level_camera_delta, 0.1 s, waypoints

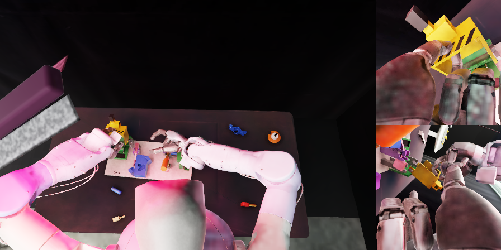R -148 1060 374, -88 42 -22, 1 -45 -89, 67, tips -60 -50 201, -58 -130 203, -28 -74 101, -8 -76 93, 11 -84 84. L -322 1045 435, 26 44 86, 3 89 -46, 4, tips -42 89 189, -42 101 189, -28 79 96, -7 80 91, 12 87 82. Camera 1201, 0 91 41, 100 0 0

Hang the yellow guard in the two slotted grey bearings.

R500500500500500500503t500499500i500501500r500500500 L501500501501500499496t499498501i500501500
